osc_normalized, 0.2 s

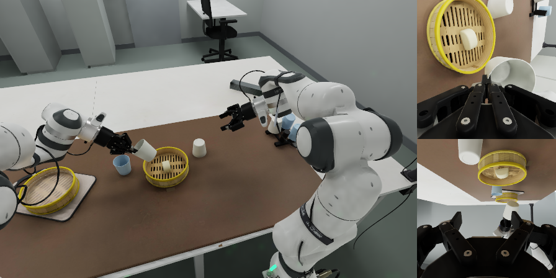R 555 -295 248, 23 85 -47, -97 25 -2, 84. L 525 102 200, -19 -74 -65, -15 -63 76, 3. Camera -213 -11 897, 71 -21 -68, -28 -96 0

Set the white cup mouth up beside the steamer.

[0.086, -0.321, -0.052, -0.209, 0.054, -0.005, -0.92, -0.034, 0.154, -0.059, 0.293, -0.074, 0.007, 1.00]
